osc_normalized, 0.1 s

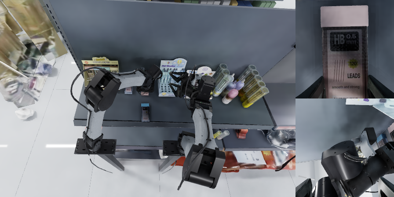R 287 -156 229, 71 68 -19, -15 -11 -98, 74. L 359 -23 35, 41 2 -91, 0 -100 -2, 47. Camera -181 -26 844, 50 -1 -87, 2 -100 3

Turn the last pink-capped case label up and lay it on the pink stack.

[0.000, 0.000, 0.000, 0.000, 0.000, 0.000, -0.54, 0.000, 0.000, 0.000, 0.000, 0.000, 0.000, 0.11]
